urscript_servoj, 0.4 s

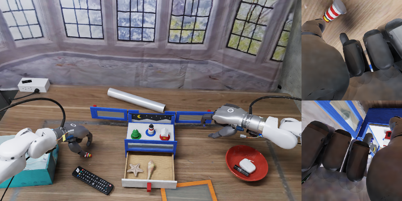R joints -3 -64 -69 -71 -34 44 -13, 606 -216 152, 23 34 -91, -80 -47 -37, 34, tips -50 -139 237, -46 -183 236, -17 -140 136, 2 -141 135, 18 -144 125. L joints 34 62 37 -93 32 -10 -23, 574 271 55, 0 0 -100, 99 -11 0, 32, tips -60 144 228, -60 186 228, -28 144 137, -6 148 132, 11 151 128. Camera -40 31 918, 72 -2 -69, 0 -100 3
servoj([-0.0600, -1.1209, -1.2023, -1.2417, -0.5868, 0.7704, -0.2296]) # right
rq_move(163) # right
set_thumb([-0.050, -0.139, 0.237]) # right
set_index([-0.046, -0.183, 0.236]) # right
set_middle([-0.017, -0.140, 0.136]) # right
set_ring([0.002, -0.141, 0.135]) # right
set_little([0.018, -0.144, 0.125]) # right
servoj([0.5951, 1.0752, 0.6390, -1.6160, 0.5512, -0.1700, -0.4015]) # left
rq_move(171) # left
set_thumb([-0.060, 0.144, 0.228]) # left
set_index([-0.060, 0.186, 0.228]) # left
set_middle([-0.028, 0.144, 0.137]) # left
set_ring([-0.006, 0.148, 0.132]) # left
set_little([0.011, 0.151, 0.128]) # left

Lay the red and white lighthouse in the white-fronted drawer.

rq_move(156) # right
set_thumb([-0.049, -0.139, 0.236]) # right
servoj([0.5930, 1.0633, 0.6416, -1.6003, 0.5617, -0.1767, -0.3945]) # left
rq_move(174) # left
set_little([0.011, 0.152, 0.128]) # left
